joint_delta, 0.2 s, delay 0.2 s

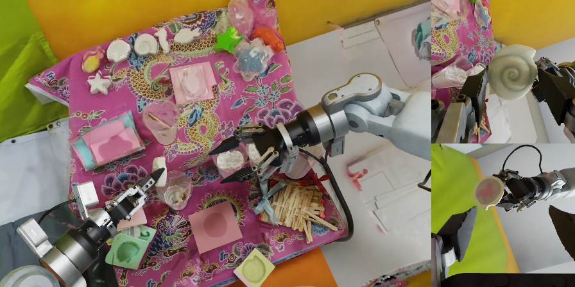R joints -12 30 -42 94 -110 2 54, 402 -31 309, 0 99 -17, -94 5 34, 70. L joints 64 -31 -8 -112 -107 25 13, 435 84 292, 50 -84 -22, -27 -39 88, 48. Camera 136 75 1062, 38 -14 -91, -35 -94 0

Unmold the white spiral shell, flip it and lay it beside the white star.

R501478504492506493526501 L220463611528565613255489
